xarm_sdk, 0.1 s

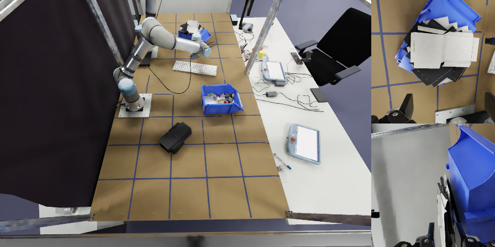R 531 338 180, 9 100 -2, -13 -1 -99, 28. L 498 598 420, -9 -27 -96, 4 -96 27, 87. Camera 421 -1131 1018, 0 49 -87, 100 -1 -1
right.set_servo_cartesian([530.9, 338.3, 180.2, -91.1, 7.1, -5.4])
right.set_gripper_position(268)
left.set_servo_cartesian([497.9, 598.4, 420.1, 164.2, 5.7, 0.7])
left.set_gripper_position(845)

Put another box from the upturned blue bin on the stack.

right.set_servo_cartesian([531.6, 359.3, 185.2, -91.3, 7.7, -5.8])
right.set_gripper_position(273)
